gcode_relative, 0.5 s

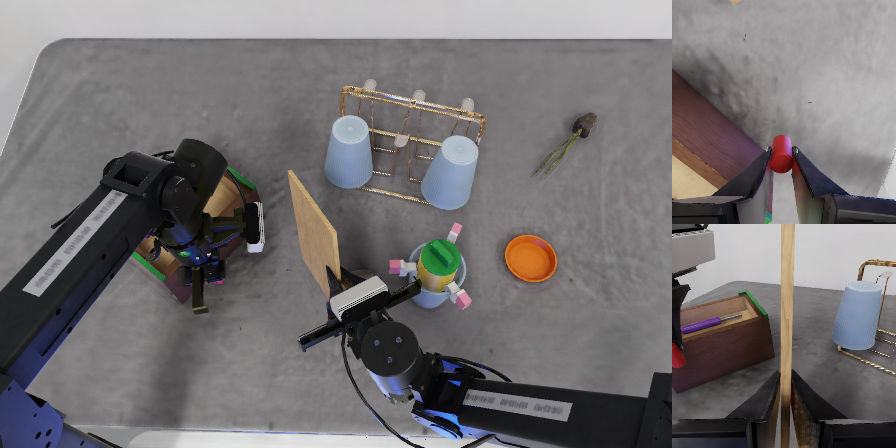R 272 21 163, 83 49 -27, 48 -87 -10, 6. L 280 192 139, -1 -7 -100, -99 -16 2, 15. Camera 1 -6 864, 44 3 -90, 2 -100 -3

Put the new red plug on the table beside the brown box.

T1 G91 G1 X0.0 Y0.0 Z0.0 A0.0 B0.0 C0.0 S0.0
T2 G91 G1 X-27.9 Y-18.0 Z-59.2 A-0.1 B0.0 C-6.3 S0.0
